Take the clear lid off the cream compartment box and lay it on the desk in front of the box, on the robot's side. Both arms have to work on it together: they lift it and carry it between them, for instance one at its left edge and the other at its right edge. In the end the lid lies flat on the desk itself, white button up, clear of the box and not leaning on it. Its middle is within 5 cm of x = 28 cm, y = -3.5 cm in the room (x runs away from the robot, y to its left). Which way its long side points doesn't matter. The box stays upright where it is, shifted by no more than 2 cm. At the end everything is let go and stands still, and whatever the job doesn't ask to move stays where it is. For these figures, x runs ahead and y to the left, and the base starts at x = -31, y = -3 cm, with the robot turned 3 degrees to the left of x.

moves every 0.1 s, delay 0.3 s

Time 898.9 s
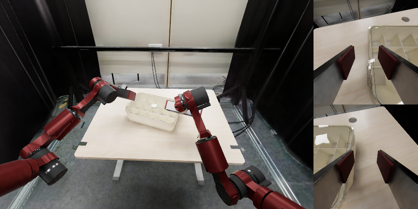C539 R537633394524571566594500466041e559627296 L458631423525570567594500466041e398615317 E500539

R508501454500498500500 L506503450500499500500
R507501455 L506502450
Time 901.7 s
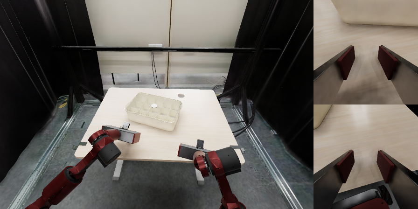C539 R547653354521572566596499471041e572652261 L465654379520571567596500471041e403646284 E500539

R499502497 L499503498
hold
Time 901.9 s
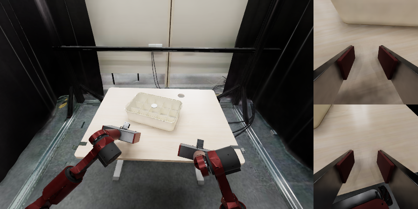C539 R548653355521571567596499471041e572652261 L465654379520571567596500471041e403646284 E500539

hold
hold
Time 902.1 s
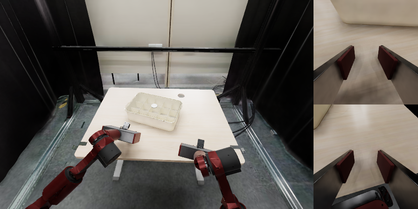C539 R548654354522571567596499471041e572652260 L465654379521571567596500471041e403646284 E500539

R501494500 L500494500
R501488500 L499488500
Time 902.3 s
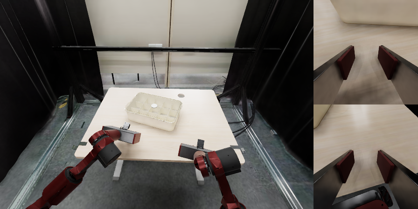C539 R548654354522571567596499471041e572652260 L465654379521571567596500471041e403646284 E500539

R501480500 L498480500
R502474499 L498473501
R502472499 L499471502
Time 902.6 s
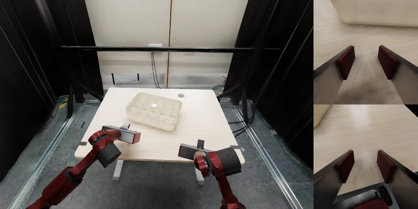C539 R548653353521571567596498471041e571652260 L465653379521571567596500471041e403646284 E500539

R502472500 L498471502
R501473503 L496472504
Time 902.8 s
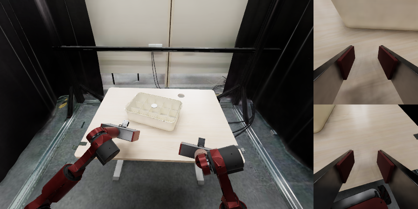C539 R548647353521572566596498471041e569651263 L464647379521571567596500471041e404644287 E500539

R499474505 L495473507
R497476509 L493475512
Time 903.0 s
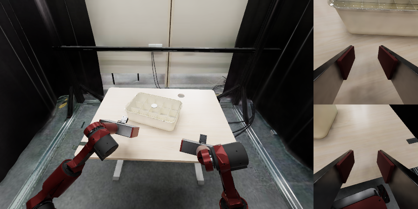C539 R549643353521572566596498471041e567649266 L464643379521571567596500471041e405642290 E500539

R495479512 L492477517
R492482519 L488481525
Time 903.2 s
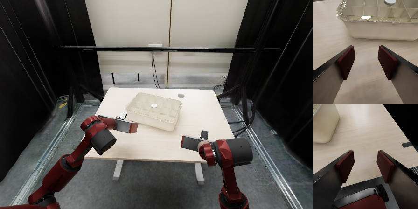C539 R549636354521572566596498471041e565646271 L462636381521571567596500471041e405639294 E500539

R489484526500501500500 L484484531500501500500
R487488531500502500500 L482487536501502500500
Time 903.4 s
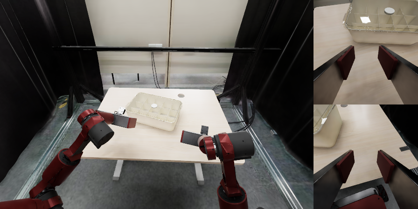C539 R548632356521571567596499471041e563644274 L461632383521571567596500471041e406637297 E500539

R485491533501502500500 L481491539
R484494533501502500500 L480494540500501500500
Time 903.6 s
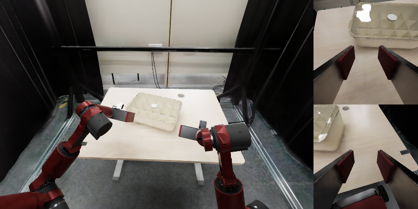C539 R546629361522572566596498471041e560640280 L458628390522571567595499470041e404632302 E500539

R484495534 L480495540500502500500
R486496530500501500500 L482495535
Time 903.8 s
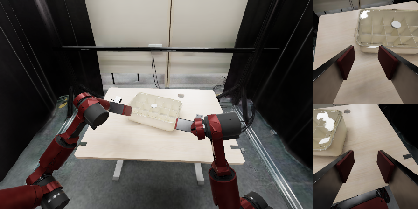C539 R543627367523572566595498469041e558637283 L455627396522571567595500469041e402630305 E500539

R488496525 L485495530500501499500
R492497517500501500500 L490496521
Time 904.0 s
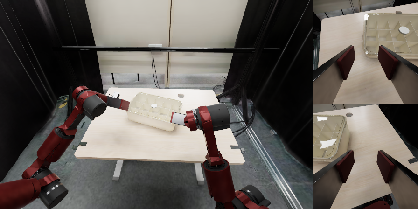C539 R539626376524571566595498468041e556632288 L450626407523571566594500467041e398625309 E500539

R495498511 L493497514
R497499505 L497499507
